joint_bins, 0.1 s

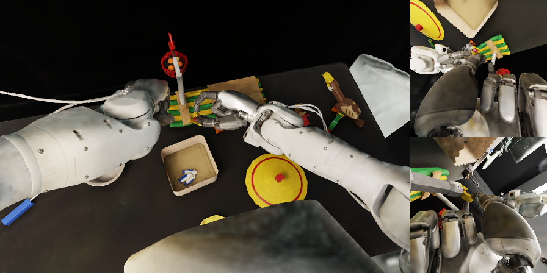R joints 61 -32 15 64 -72 -10 18, 545 -17 123, 5 90 -44, -100 5 -2, 13, tips -50 -80 196, -48 -102 197, -28 -75 100, -8 -78 94, 10 -86 82. L joints 122 -22 -48 89 -47 -11 -27, 545 54 167, 7 -18 -98, 99 13 4, 14, tips -44 84 192, -43 105 192, -26 77 97, -6 80 93, 13 86 84. Camera 180 34 788, 41 -8 -91, -20 -98 0

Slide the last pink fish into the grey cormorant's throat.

132 126 125 134 123 129 118 0 128 128 128 128 128 128 128 128 128 128 128 128 128 128 128 128 128 128 128 128 128 128 41 128 128 128 128 128 128 128 128 128 128 128 128 128 128 128
